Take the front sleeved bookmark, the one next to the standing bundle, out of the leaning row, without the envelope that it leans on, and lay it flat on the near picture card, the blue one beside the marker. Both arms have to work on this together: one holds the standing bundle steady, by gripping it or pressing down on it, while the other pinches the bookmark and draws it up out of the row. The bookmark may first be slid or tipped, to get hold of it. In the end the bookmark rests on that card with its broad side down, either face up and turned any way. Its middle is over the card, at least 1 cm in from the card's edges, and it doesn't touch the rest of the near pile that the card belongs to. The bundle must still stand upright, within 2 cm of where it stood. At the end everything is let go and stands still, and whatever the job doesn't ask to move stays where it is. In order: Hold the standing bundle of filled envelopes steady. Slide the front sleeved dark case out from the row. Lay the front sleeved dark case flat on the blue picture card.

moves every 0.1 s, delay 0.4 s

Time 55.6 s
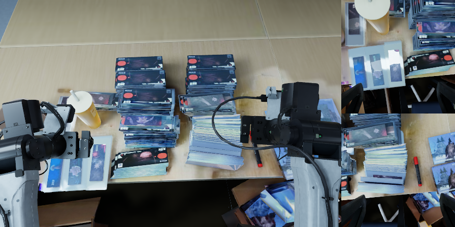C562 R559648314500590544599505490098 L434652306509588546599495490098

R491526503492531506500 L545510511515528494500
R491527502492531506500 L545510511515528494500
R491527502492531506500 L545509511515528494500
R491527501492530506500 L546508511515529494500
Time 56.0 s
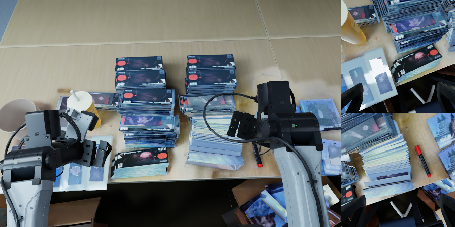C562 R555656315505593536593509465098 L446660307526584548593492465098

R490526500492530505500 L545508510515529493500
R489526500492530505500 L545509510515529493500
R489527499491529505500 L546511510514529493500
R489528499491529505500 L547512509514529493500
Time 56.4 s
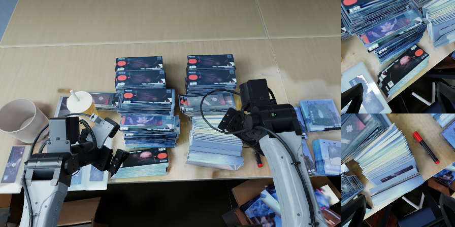C562 R551664316506596526579511440098 L459667308542578545580490441098

R489528498490529506500 L547511508514529492500
R486528497490529506500 L546511507514528492500
R485528497490529507500 L546511507514528492492
R485528496489528507500 L546511506514529492492
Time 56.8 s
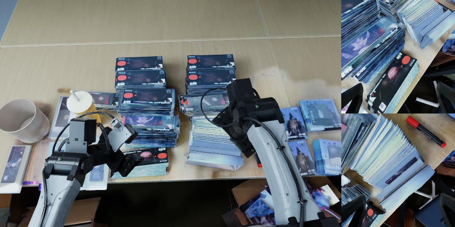C562 R548672318507598517560510420098 L472674309558572538561492421098

R485528496489528507500 L546512506513529491488
R484528496489528507500 L545512504513529491492
R488520494491521505500 L533504503511521492500
R489518493491519504500 L531501502511520492493
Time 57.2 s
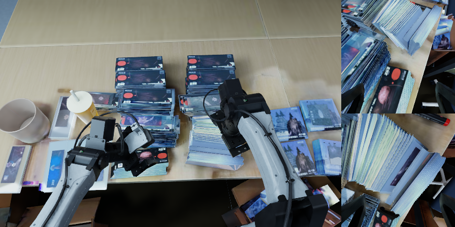C562 R544680319503600509536507407098 L484681310570567526538496408091

R490516493492518504500 L529499503511519492493
R490518493491517504500 L531501503510519492500
R492515492492512502500 L523497503508515493500
R493513492492511502500 L521492504508513493500
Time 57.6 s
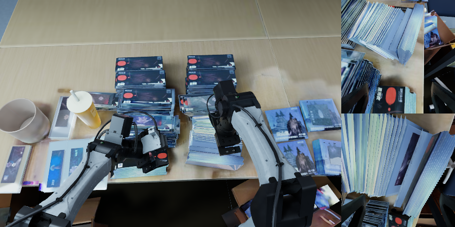C562 R540687321498600502514503401098 L494688311577562514518500402081

R494511491492510502500 L519491504508512493500
R495512490492509502500 L520493503507512494500
R495512490492508501500 L518495501505511495500
R496511489492507501500 L516495501505510495500
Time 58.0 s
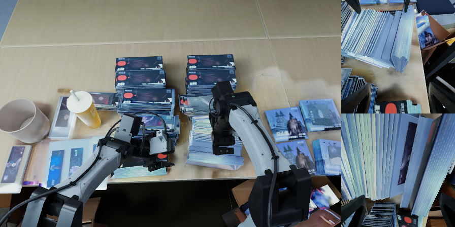C562 R538691322494600500499500400098 L501691311581559505503505400077

R496510490493507501500 L516494501504509495500
R497510490493506501500 L515495500504509495500
R497510490492506500500 L515495501504509494500
R498508490493505500500 L512494501503507495500
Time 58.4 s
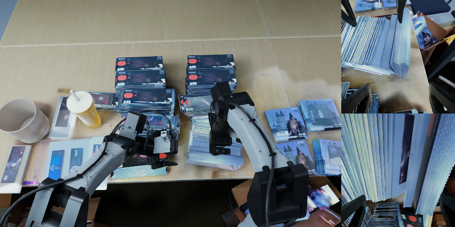C562 R536693322491600498493498400098 L504693312582558501496508400077

R499506489493503499500 L510493501503505495500
R499504489494502499500 L509491500502504495500
R500504488494501499500 L508490500502504495500
R500504489494501499500 L508491499501504496500
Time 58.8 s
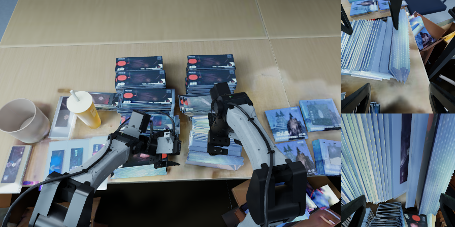C562 R535695322490599497488496401098 L506694312582557498491509401077

R500504489494501499500 L507492499501504496500
R500503490495500499500 L506493500501503497500
R500502492496500499500 L503497499
R501500495 L502499499
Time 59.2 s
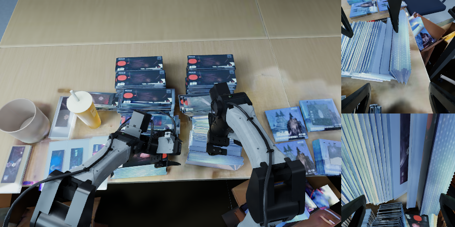C562 R535695322490599497486495401098 L507693312583556498490511401077

R501500498
hold
hold
hold
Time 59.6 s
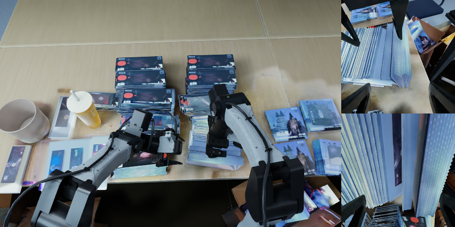C562 R535696319490599492486491401098 L508692312584553496488512401077

hold
R494504494497499501500 L512509500496500500500
R488509487493498501500 L524517500493500501500
R486510485492498501500 L527519500492500501500
R482514483490497501500 L520519501492499501491
R480515484489497502500 L512517505493497501491
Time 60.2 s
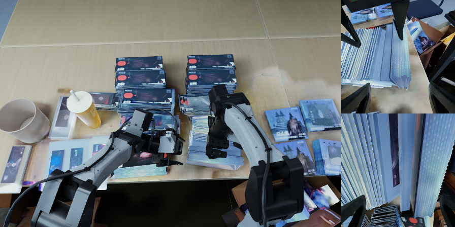C562 R535696319490599491486490401098 L509692312585553496487512401077

R484511488492498501500 L506511506495496501500
R484511491493498501500 L504507504496497501494
R485508493494499501500 L502504503498498500494
R485509494494499501500 L501503503498498500500
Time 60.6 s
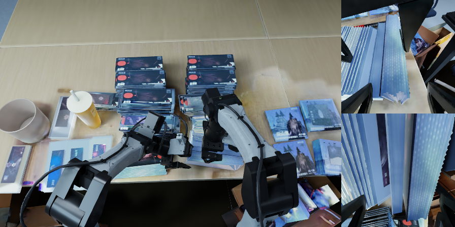C562 R529701314490598480491479403098 L517700310583554488485501401069

R487506497496499501500 L501504502
R490504499497500501500 L500502502498498500487
R492502500498500501500 L500501502499498500487
R493503500498500501500 L500501502499499500494
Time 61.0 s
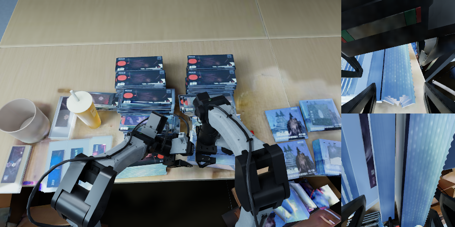C562 R525705312491596474493473404098 L517701311583554488486499401063

R493503499497500501500
R494502500
R495502502 L500500501500499500486
R497502505 L500498501500499500486
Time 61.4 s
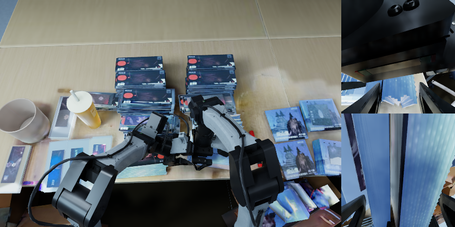C562 R523707311491595470494469405098 L517702311583554488486499401051

R497502505 L500498501500499500483
R497502506 L499499500500500500490
R498501506 L499499500500500500494
R498501506 L499499500501500500494
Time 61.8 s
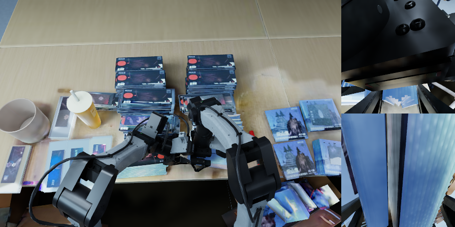C562 R522708310491594467494467406098 L518702311584554488487498401038

R498501506 L499499500501500500494
R497501506 L499499500501500500504
R498501506
R498501506
R498502505
R498502505
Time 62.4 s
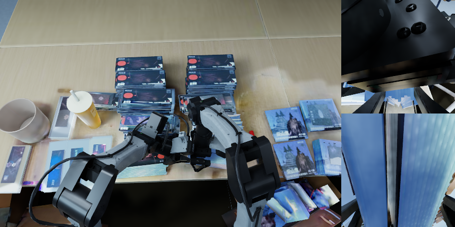C562 R522708310491594466494466406098 L518702311584554488487498401034

R498501505
R498501505
R498501505
R498501505
R498501505
R498501504
R499501503
R499501503
R499501503
R499501503
R499501503
R499501503
R499501503
R499501503
R499501503
R499501502
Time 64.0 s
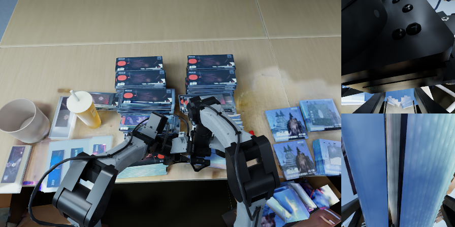C562 R522708310490594467493466406098 L518702311584554488487498401034

R499501502
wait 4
R500500497
R499498494
R504499493
R508500493
R517500491
R525500490
R531499489
R535499488497499497500
R538499487497500494500
R535500487497500491500
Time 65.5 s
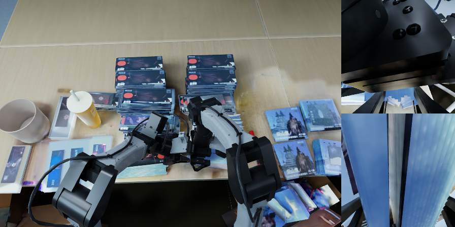C562 R522709310487594469495468405098 L517702311584554488487498401034

R535500486497500490500
R535500486496500489500
R537500485496501489500
R538499485496501488500
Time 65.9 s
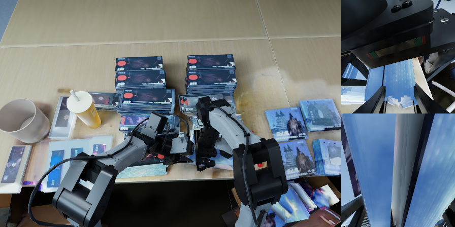C562 R525709310480593470498469405098 L517702311584554488487498401034

R538500484496501488500
R537500484496501488500
R534500485496500488500
R531500485496500487500
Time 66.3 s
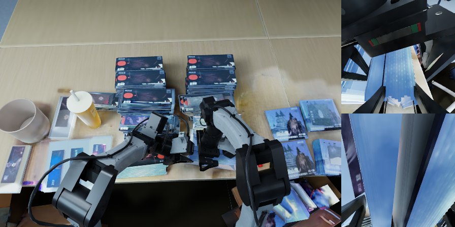C562 R527708310479593470499469405098 L517702311584554488487498401034

R529500486496500487500
R528500486496500487500
R528500486496500488500
R528500486496500488500
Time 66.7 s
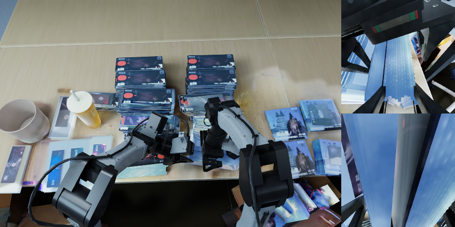C562 R529708310479593470498469405098 L517702311584554488487498401034

R528500486496500488500
R528500486496501488500
R528500486496501487500
R528500486496501487500
R528500486496501488500
R528500486496501488500
R527500486496501487500
R500500500500500500500
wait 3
R500499499499501497500
R498498496497502493500
R497497495496503491500
R499497495496502492500
R502498494497501493500
R507498493496501494500
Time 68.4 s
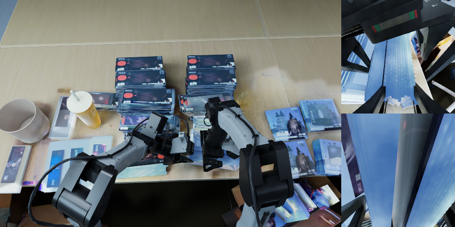C562 R529708311480593470497469405098 L517702311584554488487498401034

R508498492497501495500
R508498492497501495500
R508498492497501495500
R508498492497501495500
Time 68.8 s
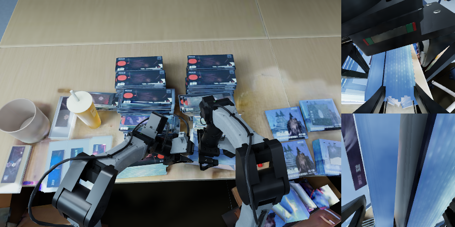C562 R527708311482594470496469405098 L517702311584554488487498401034

R508499493497501495500
R507499493498500496500
R506499493497500497500
R506498494497500497500
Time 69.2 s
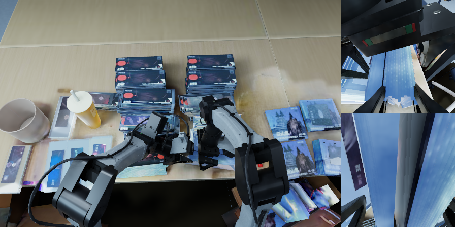C562 R527708311483594470495469405098 L517702311584554488487498401034

R506499494498500498500
R504499495
R501498495
R500498496
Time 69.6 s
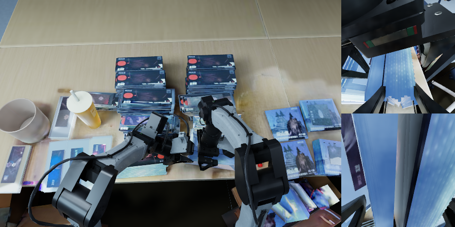C562 R527708311485594469495468405098 L517702311584554488487498401034

R500498496
R500498496
R499498496
R498498498
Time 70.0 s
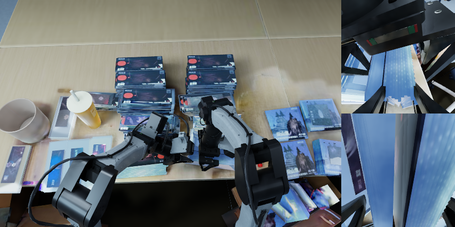C562 R529708310487594469494468405098 L517702311584554488487498401034

R498498499
R497497499
R497497499
R497498499
R498498499
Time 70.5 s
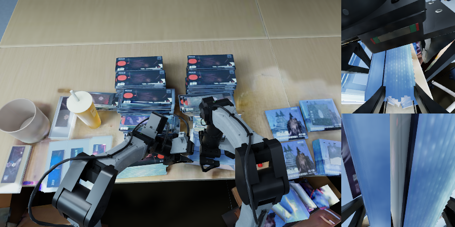C562 R529708310487594468494467406098 L517702311584554488487498401034

R498498499
R498498499
R498499499
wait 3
R501500498499500499500
R504500497
R508500496
R512499496499499498500
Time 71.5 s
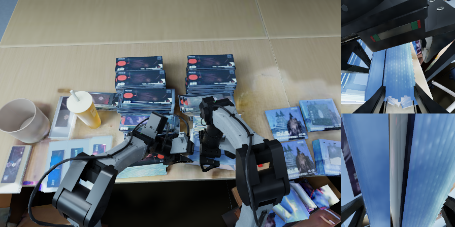C562 R529708310486594469494468406098 L517702311584554488487498401034

R515499497
R514499498
R514500496499498497500
R513500496499498497500
R513500496499498496500
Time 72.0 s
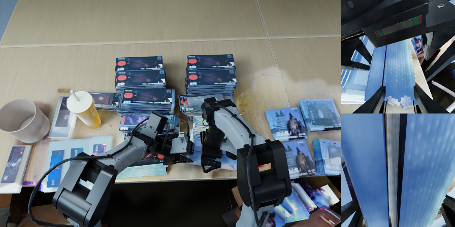C562 R531708309486594468493467406098 L517702311584554488487498401034

R514499496499498497500
R512499497499498497500
R509500497499498497500
R506500497499498497500
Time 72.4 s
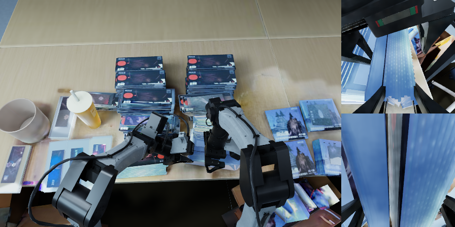C562 R534708309486594468493467406098 L517702311584554488487498401034

R505500497499498497500
R505500497499498497500
R505500497499498497500
R504500497
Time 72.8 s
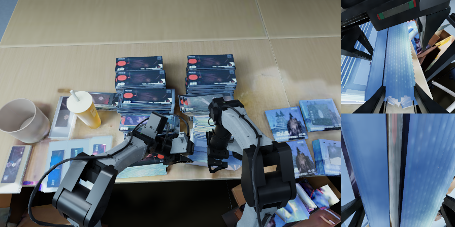C562 R536708309487594469493467406098 L517702311584554488487498401034

R502500498
R501500498
hold
hold
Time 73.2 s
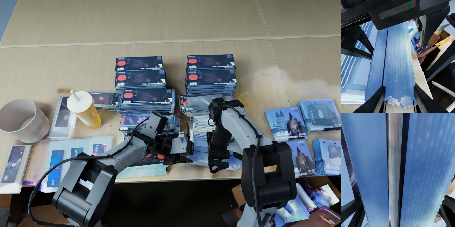C562 R537708308489594468494467406098 L517702311584554488487498401034

hold
hold
R496498499
R493497497
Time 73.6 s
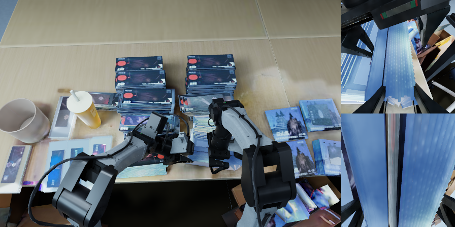C562 R537708308490594467494467406098 L517702311584554488487498401034

R486498498
R482499498
R480501499
R484501501500503501500
R486502503500504501500
R486502505500504501500
R485503506501503501500
R484503507501503502500
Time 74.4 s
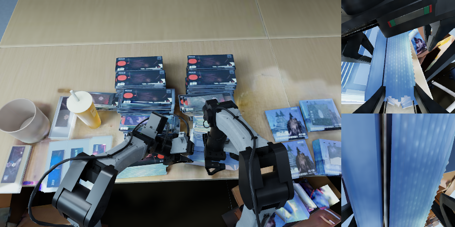C562 R533708306492594467497467406098 L517702311584554488487498401034

R487505510501503502500
R489507512501503502500
R491507512501503502500
R492507510500503501500
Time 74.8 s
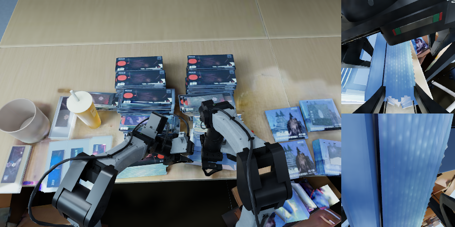C562 R530707306492594467496466406098 L517702311584554488487498401034

R492506509501503501500
R492506509501503501500
R493506509
R493506509
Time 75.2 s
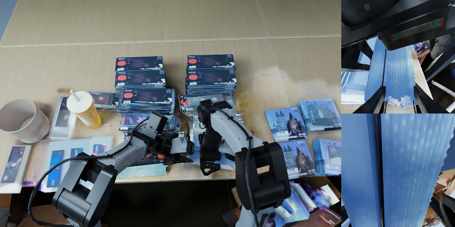C562 R530708306492594467495466406098 L517702311584554488487498401034

R494505507
R495503505
R497501502
hold
